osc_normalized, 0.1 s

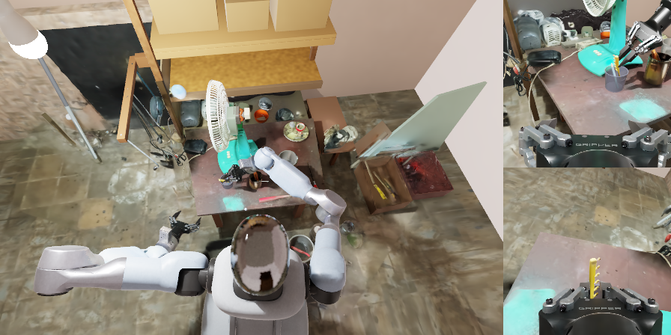R 512 190 107, -5 70 -72, 92 31 24, 15. L 310 325 136, 81 -22 -54, -26 -96 0, 103. Camera -110 8 1353, 49 3 -87, 5 -100 -1

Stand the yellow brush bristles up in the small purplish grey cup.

[0.009, -0.009, -0.028, 0.000, 0.000, 0.000, 0.85, 0.000, 0.000, 0.000, 0.000, 0.000, 0.000, -1.00]
